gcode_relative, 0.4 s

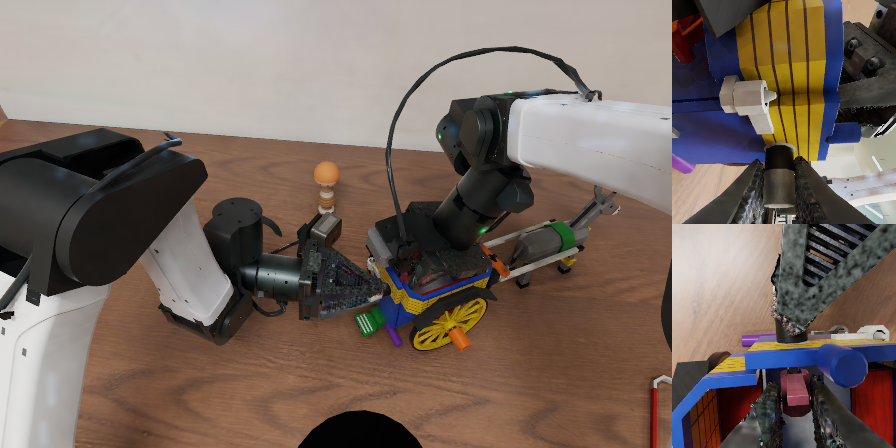R 338 -77 112, -7 37 -93, 87 48 12, 15. L 316 -24 104, -2 -100 -5, -13 -5 99, 15. Camera -25 2 567, 70 4 -71, 9 -100 3

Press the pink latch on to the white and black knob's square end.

T1 G91 G1 X-6.3 Y10.0 Z1.6 A1.8 B1.0 C1.0 S12.0
T2 G91 G1 X3.7 Y-1.9 Z1.1 A0.0 B-0.4 C0.9 S12.2
